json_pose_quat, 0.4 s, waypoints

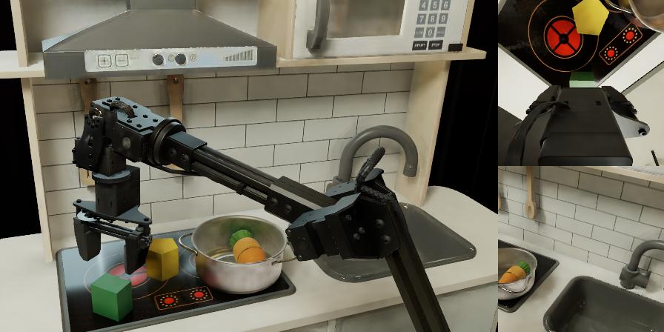R 318 259 72, -4 5 -100, -72 -69 0, 50. Camera -207 318 396, 85 -36 -39, -38 -93 3
{"arm": {"position": [0.318, 0.259, 0.072], "rotation": [0.012, -0.919, 0.392, 0.029], "gripper": 0.050}}

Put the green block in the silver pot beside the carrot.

{"arm": {"position": [0.317, 0.260, 0.066], "rotation": [0.014, -0.917, 0.398, 0.034], "gripper": 0.051}}
